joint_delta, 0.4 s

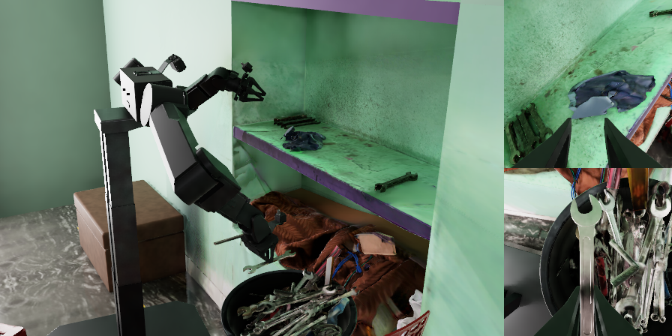R joints 14 77 37 -112 -66 -17 25, 250 -391 -182, 40 12 -91, 29 -96 0, 14. L joints 42 -44 -31 125 44 4 -63, 457 162 171, 81 -43 -39, -56 -75 -35, 33. Camera -327 -1708 626, 35 87 -34, 93 -37 0

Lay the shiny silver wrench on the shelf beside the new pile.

R432574424411411483605486 L500500500500500500500501
